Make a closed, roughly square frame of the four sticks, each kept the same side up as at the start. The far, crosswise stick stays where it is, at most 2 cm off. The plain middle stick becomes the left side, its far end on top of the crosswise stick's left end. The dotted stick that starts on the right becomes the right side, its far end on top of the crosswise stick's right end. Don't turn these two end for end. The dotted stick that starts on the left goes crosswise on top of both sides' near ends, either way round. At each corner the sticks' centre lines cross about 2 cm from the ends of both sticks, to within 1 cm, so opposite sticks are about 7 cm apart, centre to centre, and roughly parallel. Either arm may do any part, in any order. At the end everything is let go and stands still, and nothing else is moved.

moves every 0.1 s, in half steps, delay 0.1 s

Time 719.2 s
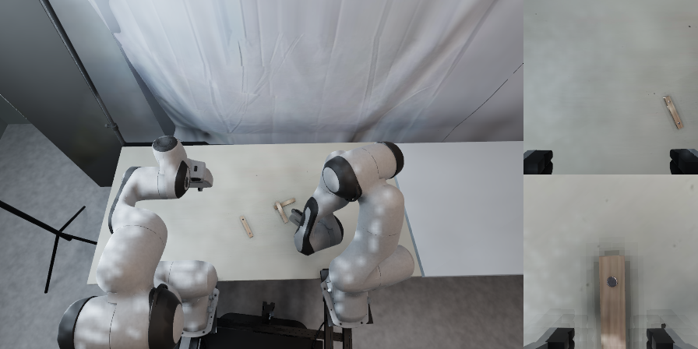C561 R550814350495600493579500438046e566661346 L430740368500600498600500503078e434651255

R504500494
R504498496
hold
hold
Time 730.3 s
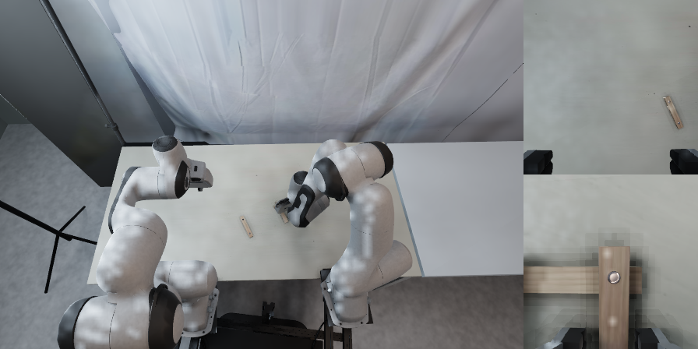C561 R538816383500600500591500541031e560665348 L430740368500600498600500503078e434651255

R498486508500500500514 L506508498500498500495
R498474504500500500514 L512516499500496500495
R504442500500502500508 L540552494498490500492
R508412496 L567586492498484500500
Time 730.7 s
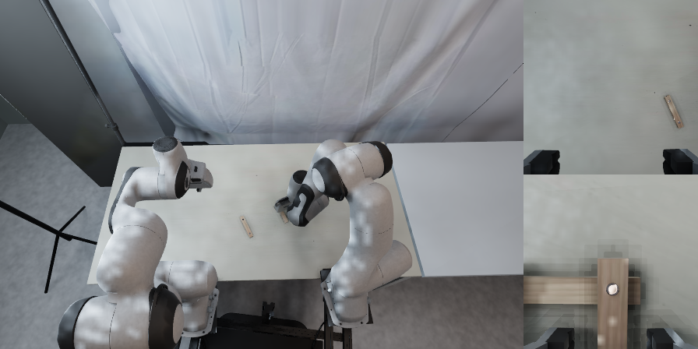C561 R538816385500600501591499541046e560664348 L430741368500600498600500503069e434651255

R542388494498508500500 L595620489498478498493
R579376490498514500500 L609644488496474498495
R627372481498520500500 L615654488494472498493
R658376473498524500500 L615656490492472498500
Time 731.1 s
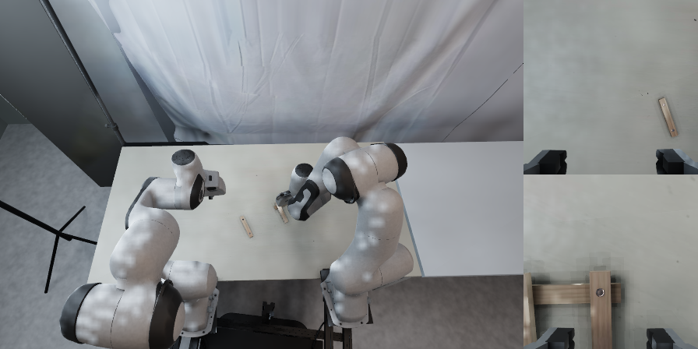C561 R541806388500600501593500537046e567658342 L442756365500600498599500513059e435649261

R672380466498526498500 L615656492492472498492
R672384462498526498500 L616658494492472498500
R666386461498526498500 L619660493490470495493
R658388461498526498500 L621662491490470495500
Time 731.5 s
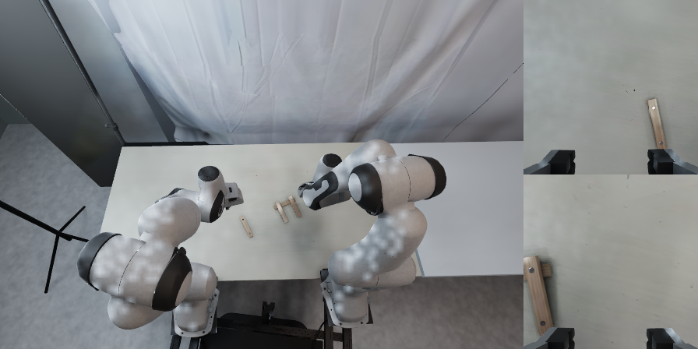C561 R565791390500600501597500523046e579648327 L458777362500600497597501526048e438646282

R654390461498526500500 L619662493490470495500
R654394461498526500500 L616660496490472495500
R636406462500524502500 L598646501490478495500
R616418462500520502500 L576632506492482496500
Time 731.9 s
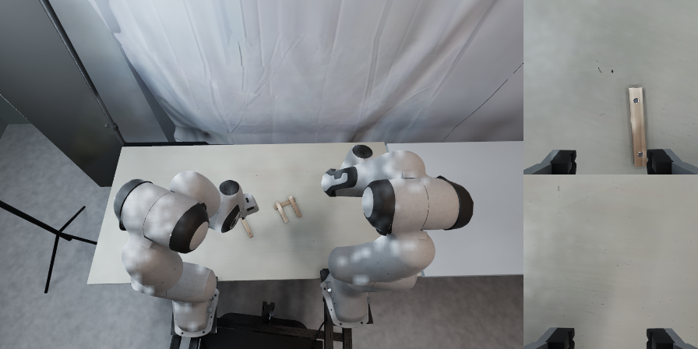C561 R587779390501600500599499511046e582643312 L471795359501600495593501538047e443648308

R574442466500514502500 L543602512494488498500
R540460470498508502500 L523574515498494498500
R513476475 L511546517
R503484476 L507524516
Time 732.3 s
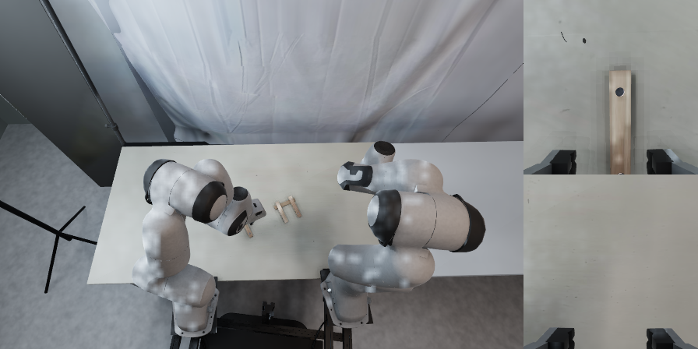C561 R602770388502600501600498501046e583641302 L480812358503599490590501544047e451659329

R501486476 L507512514
R501486478 L507508512
R501486478 L507508510
R501486478 L506508506
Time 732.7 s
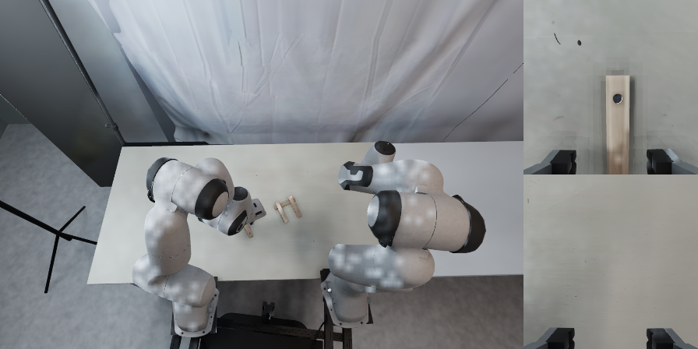C561 R602770388502600501600498500046e583641302 L480813359504600491590501544047e452661332

R501486480 L506510504
R501488484 L504508500
R497492488 L502506500
R495500490
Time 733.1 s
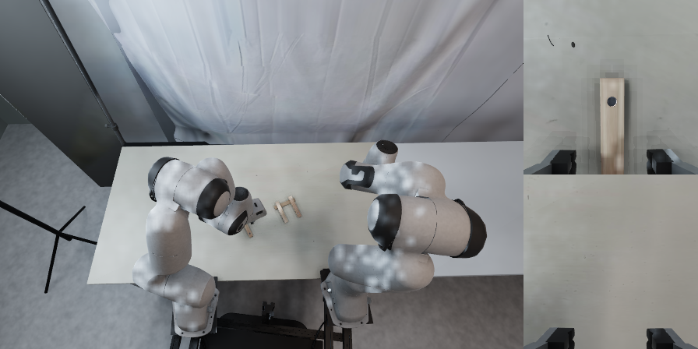C561 R603768386501600499600499501046e583641300 L481814360504600492590500544047e453661332

R492504492
R496506496
R498504500
R502502504
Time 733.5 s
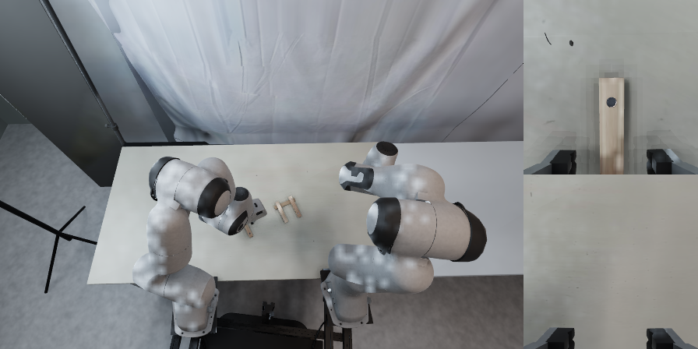C561 R602768384501600499600499501046e582641298 L481814360504600491590500544047e453662333

R502500504
R502500504
R502500504
R502502504
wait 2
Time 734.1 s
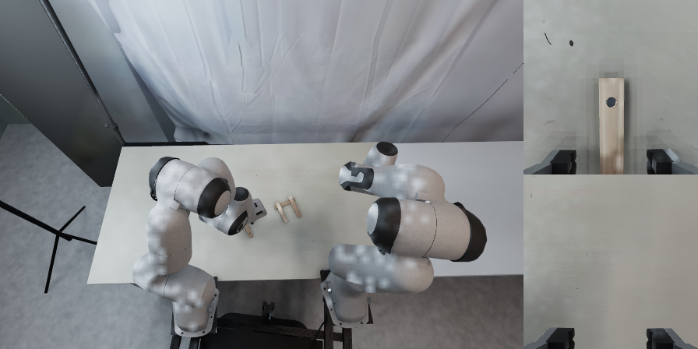C561 R603768385501600500600499501046e582641298 L481814360504600491590500544047e453662333

hold
L500502500
L500508500
L500512498
L502516498
L502520496
L502522496
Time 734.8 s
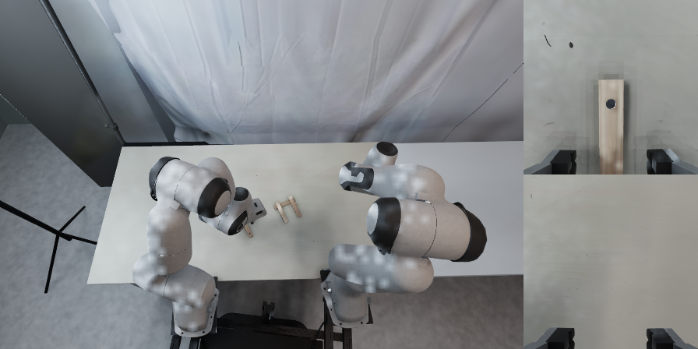C561 R603768385501600500600499501046e582641298 L481814360504600492590500544047e453662333

L502522496
L502520498
L504518498
L504516500
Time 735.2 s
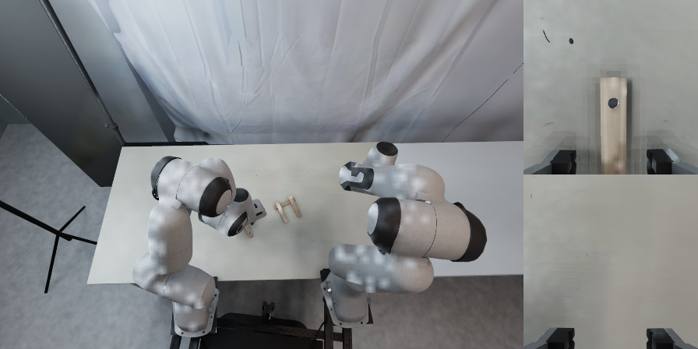C561 R603768385501600500600499501046e582641298 L481816359504600492590500544047e454663334

L504514500
L504512500
L504512500
L504512500
L502510500
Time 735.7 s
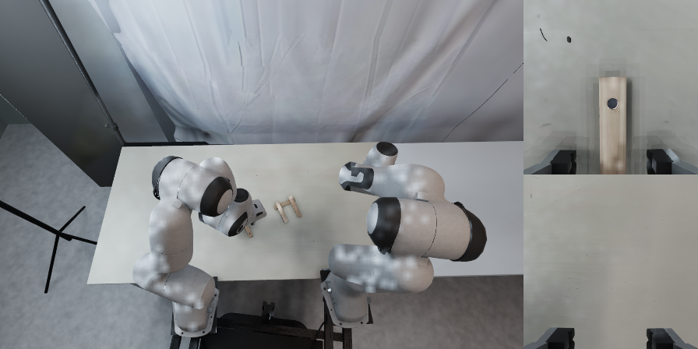C561 R603768385501600500600499501046e582641298 L481816359504600492590500544047e454664335

L502506500
hold
hold
L498496500
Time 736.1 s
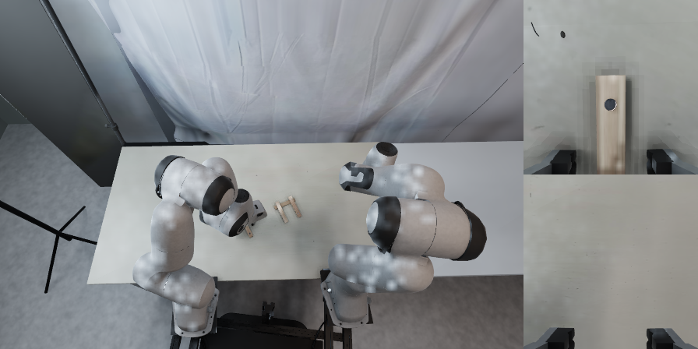C561 R603768385501600500600499501046e582641298 L481818359504600491590500544047e455665336

L498496500
L498496500
L498496500
L498496500
L498496500
L498496500
L498496500
L498496500
L500496500
L500496500
L500496500
L500496500
L500496500
L500496500
L500498500
hold
L498500498500500500460
L498500498500500500460
L498500498500500500470
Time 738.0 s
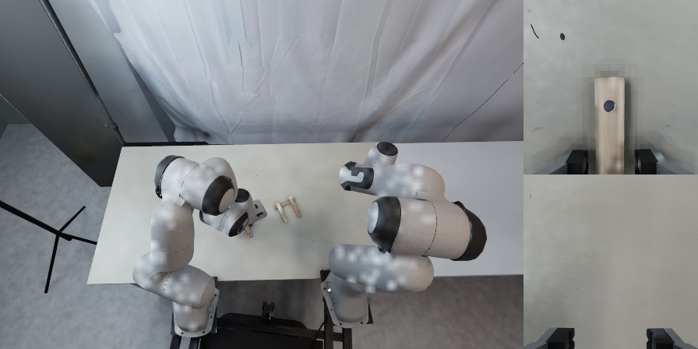C561 R603768385501600500600499501046e582641298 L481818360504600492590500544024e455665336

L498500498500500500482
L498500498500500500482
L498500498500500500482
L498490498
L498480498
L502456498500502502490
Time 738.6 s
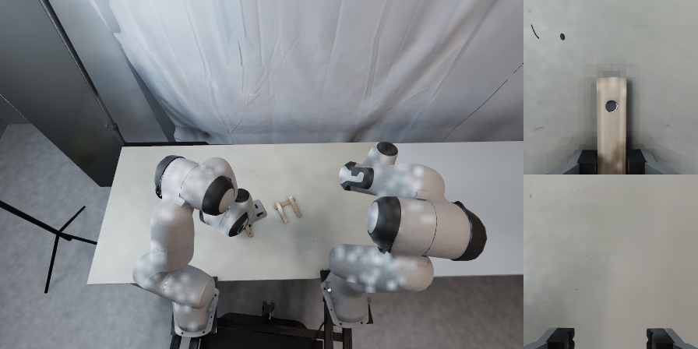C561 R603768385501600500600499501046e582641298 L481817360504600492590500544018e455664335

L504436498500504502490
L524436501498522502490
L544444504500540504490
L566464510500562504490
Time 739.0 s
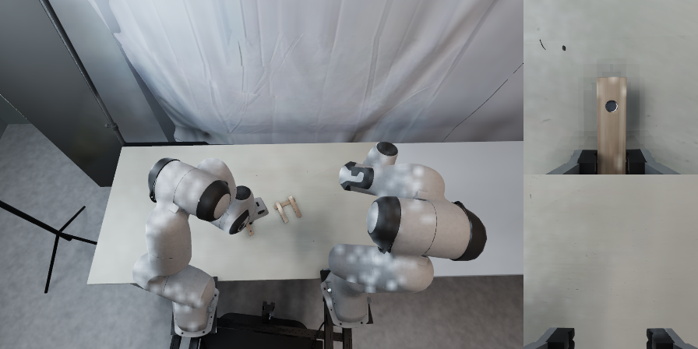C561 R603768385501600500600499501046e582641298 L483811361503600493592500540018e453660330

L583482517500576506490
L599498524498586506490
L605506528498590508490
L606512532498592508490
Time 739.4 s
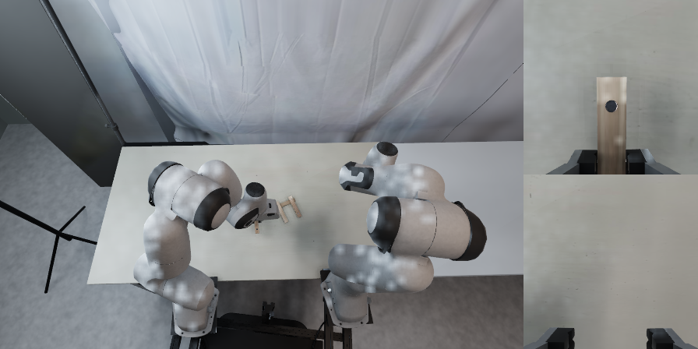C561 R603768385501600500600499501046e582641298 L494805362498600494600502504018e455658325

L606520532498592508490
L608528532496592508490
L610532530495590510490
L610534530495590510490
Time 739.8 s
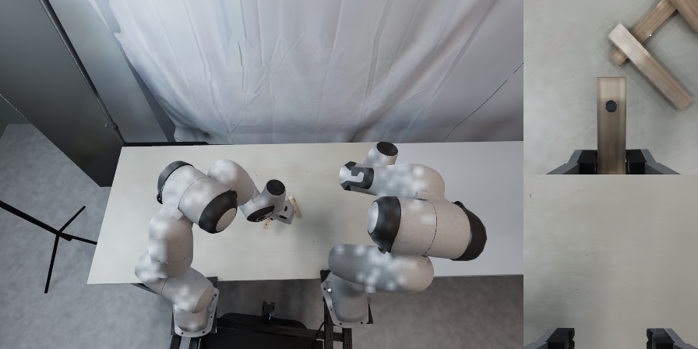C561 R603768385501600500600499501046e582641298 L509803366493600499591506459018e460660326

L612532532495590510490
L608536530496588508490
L605538530496584508490
L585550525496568508490
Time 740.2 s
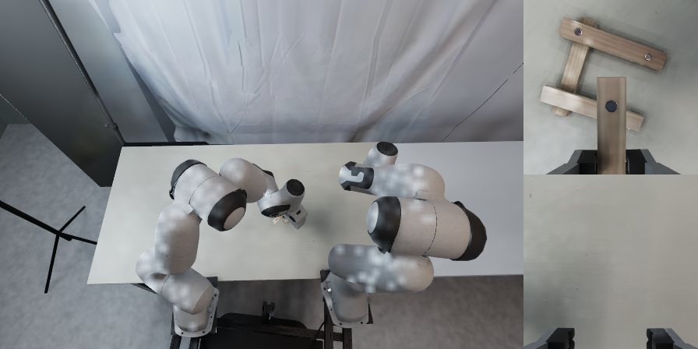C561 R603768385501600500600499501046e582641298 L524804370490599503564509424018e465664329

L569558522496552508490
L545562515496532506490
L529562512496520504490
L516552509496512504490
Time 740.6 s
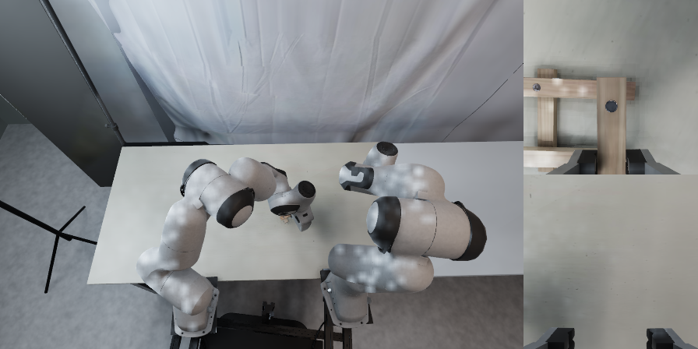C561 R603768385501600500600499501046e582641298 L532808372489599506543510411018e470670333

L512540509496508502490
L509530511498506502490
L509524511498506502490
L509524511498506502490
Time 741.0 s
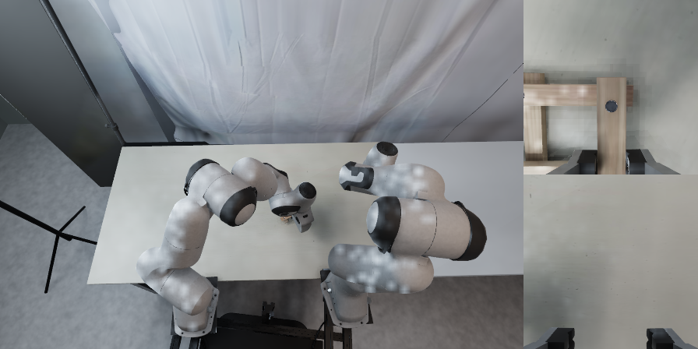C561 R603768385501600500600499501046e582641298 L533810372488599505542510410018e471672335

L510524509
L508524506
L506520504
L502512502
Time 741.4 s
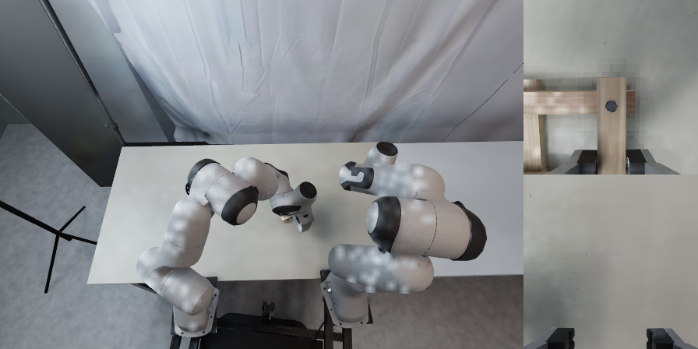C561 R603768385501600500600499501046e582641298 L534813373488599505540509409018e472674336

hold
L500496500
L500492500
L498492498
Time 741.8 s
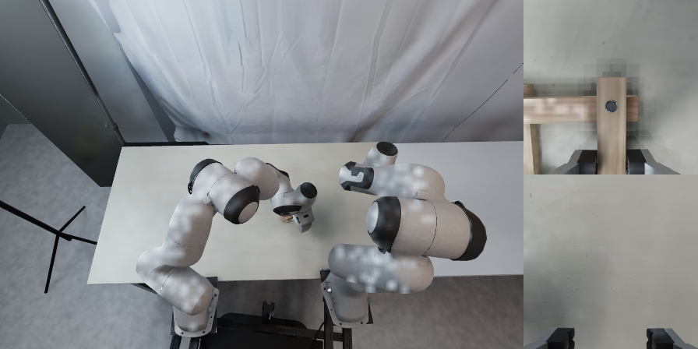C561 R603768385501600500600499501046e582641298 L534814373488599504539509408018e473676337

L498492498
L496492498
L496492498
L496492498
L496492498
L496492498
L496494498
L496496498
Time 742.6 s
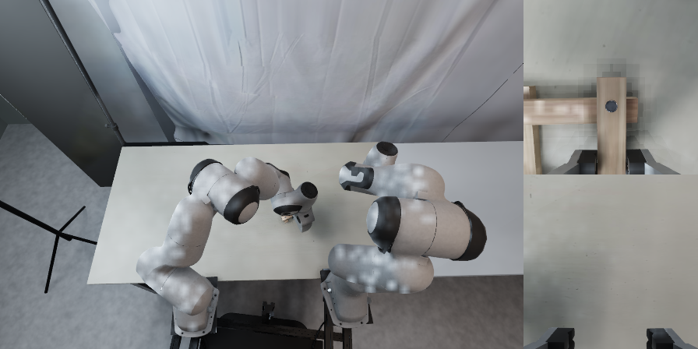C561 R603768385501600500600499501046e582641298 L534814373488599505539509408018e473676337

L496498496
L496500496
L496500496
hold
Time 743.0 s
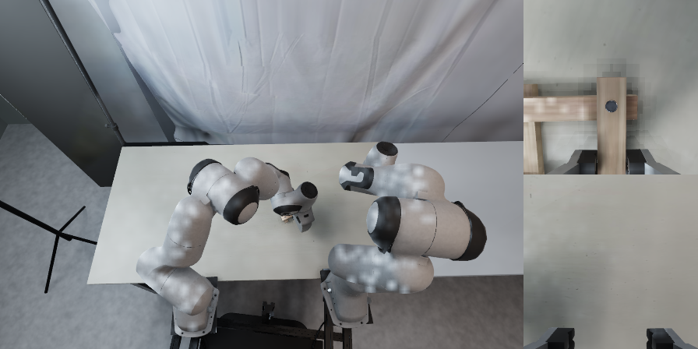C561 R603768385501600500600499501046e582641298 L534813373487599505539509408018e472675337

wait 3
L502506504
L502510506
L502514506
L502516506
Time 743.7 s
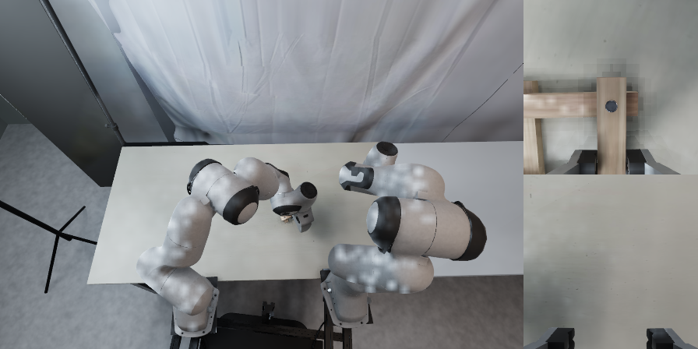C561 R603768385501600500600499501046e582641298 L533813373487599505539510408018e472675337

L504518504
L506518502
L508518502
L508518502
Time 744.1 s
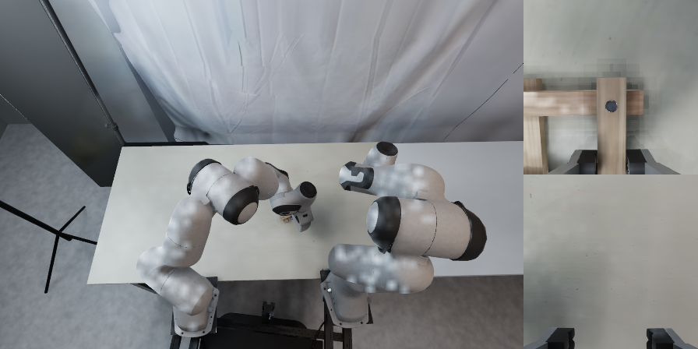C561 R603768385501600500600499501046e582641298 L533814374487599505539510409018e472675337

L508518502500500498514
L508518502500500498513
L508518502500500498513
L508516500
L508516502
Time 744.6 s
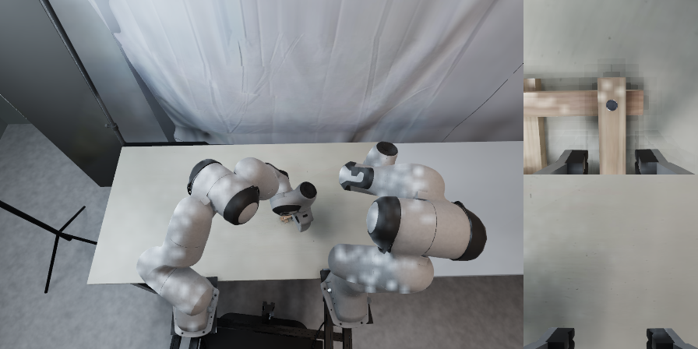C561 R603768385501600500600499501046e582641298 L533814374487599505539510408031e473675337

L508512504
L508506506
L506492506500498500514
L504478504500498500514
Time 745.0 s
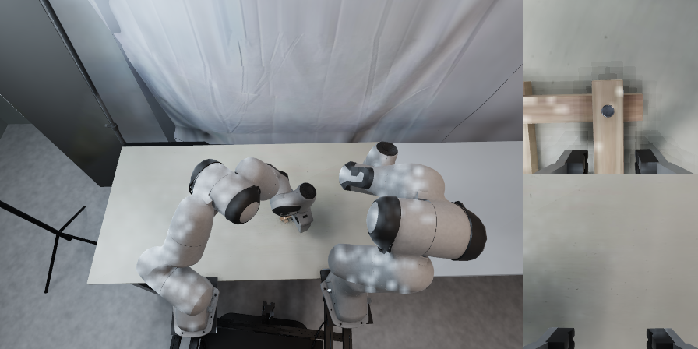C561 R603768385501600500600499501046e582641298 L534816374488599505539509408033e473676338

L500448500500498500509
L494422498
L480382493
L466350490
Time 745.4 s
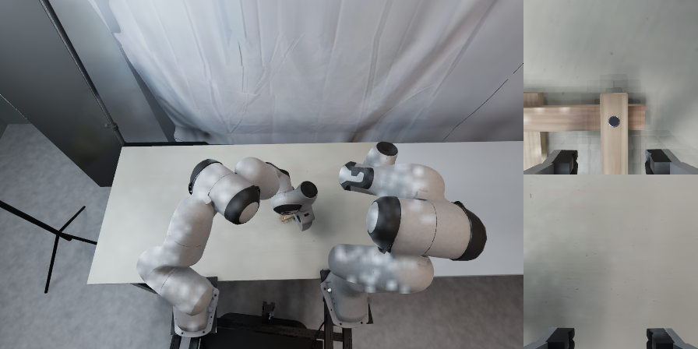C561 R603768385501600500600499501046e582641298 L535813375489599506539510409045e472675337

L451336483
L437336478
L439374473496502504500
L446412469496502504500
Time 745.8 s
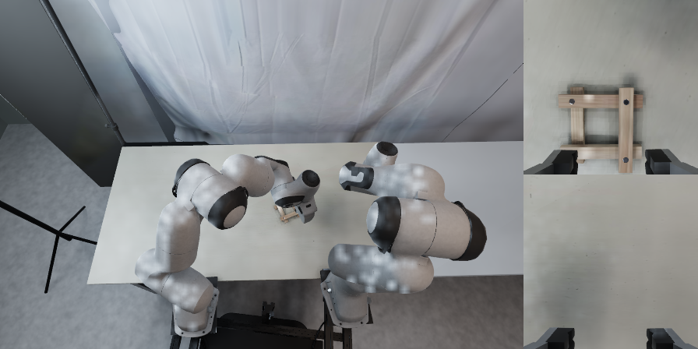C561 R603768385501600500600499501046e582641298 L534793378489599507541511409045e465665330

L458452468494502504500
L468476468492502504500
L475488473490502503500
L477488475490502501500
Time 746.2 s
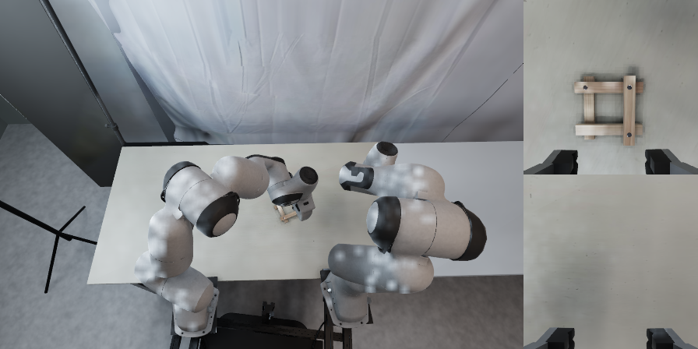C561 R603768385501600500600499501046e582641298 L531786377489599509540513409045e461659324

L479488477492502502500
L479486479492502502500
L481486481494502502500
L485484487
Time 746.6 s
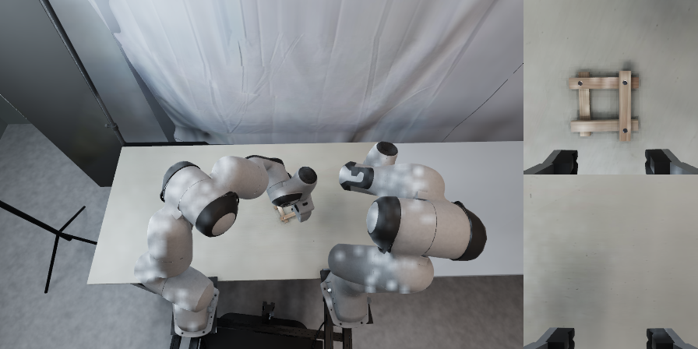C561 R603768385501600500600499501046e582641298 L529786375488599506540510409045e460659324

L490486493
L496492496
hold
hold
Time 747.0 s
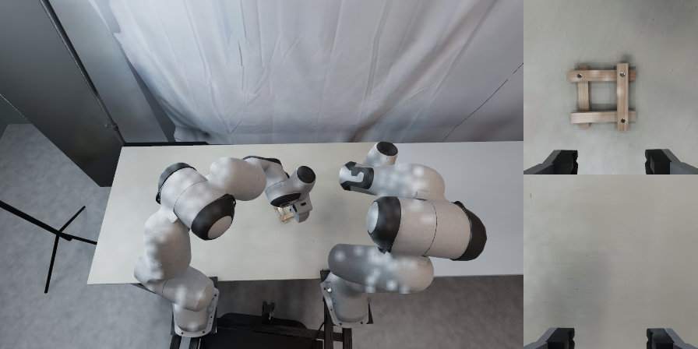C561 R603768385501600500600499501046e582641298 L528784374488599505539510408045e458657322

L504506502
L504506502
L504506502
L504506502
L504506502
L504506502
L504506502
L504506502
L504506502
L504504502
L504504504
L504502504
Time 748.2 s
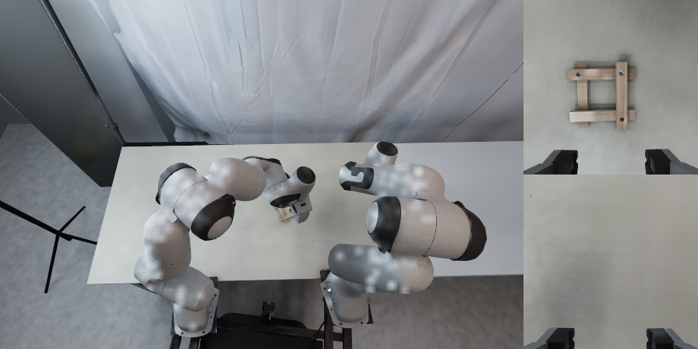C561 R603768385501600500600499501046e582641298 L527784373488599505539509408045e458657322

L504500504
L504500504
L502500504
hold
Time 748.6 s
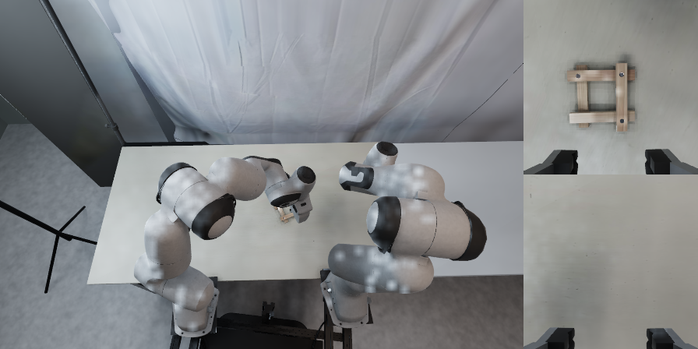C561 R603768385501600500600499501046e582641298 L528784373488599505539509408045e459657322

hold
hold
hold
hold
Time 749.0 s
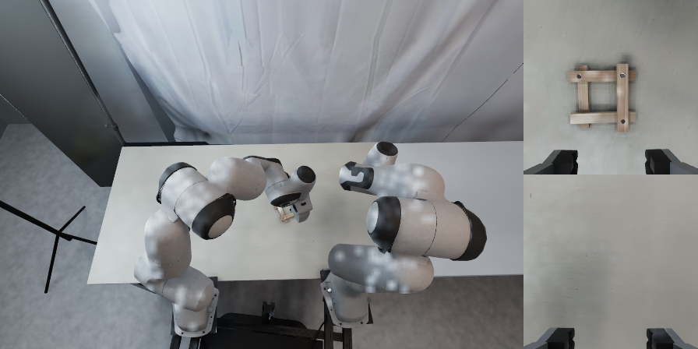C561 R603768385501600500600499501046e582641298 L528784374488599505539509408045e459657322

hold
hold
hold
hold
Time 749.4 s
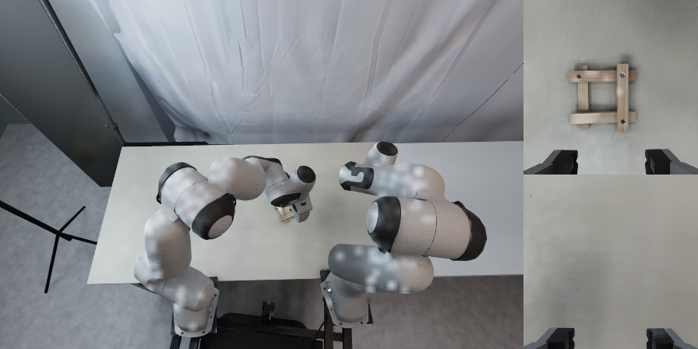C561 R603768385501600500600499501046e582641298 L528784374488599505539509408045e459657322

hold
hold
hold
hold
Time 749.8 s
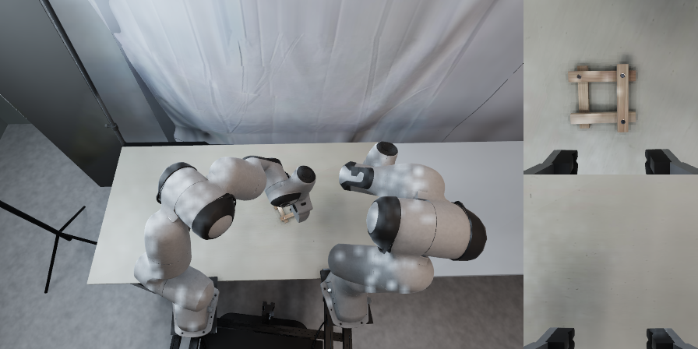C561 R603768385501600500600499501046e582641298 L528784374488599505539509408045e459657322

done
